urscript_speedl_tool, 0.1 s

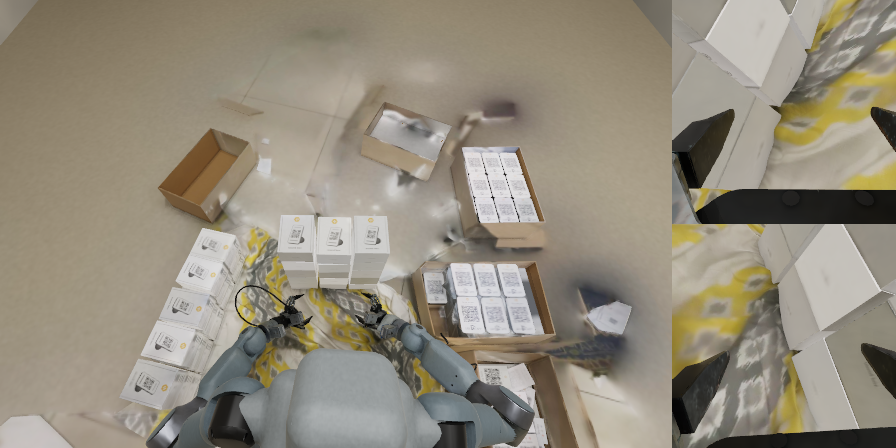R 112 1356 344, -63 53 56, 23 -56 79, 101. L -102 1358 338, 62 53 58, 34 48 -81, 100. Camera 1499, 1 88 48, 100 -1 0

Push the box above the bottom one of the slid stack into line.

speedl(in_tool([-0.016, 0.002, -0.015, 0.00, 0.00, 0.00]), a=5) # right
rq_move(1) # right
speedl(in_tool([-0.005, 0.002, -0.011, 0.00, 0.00, 0.00]), a=5) # left
rq_move(0) # left
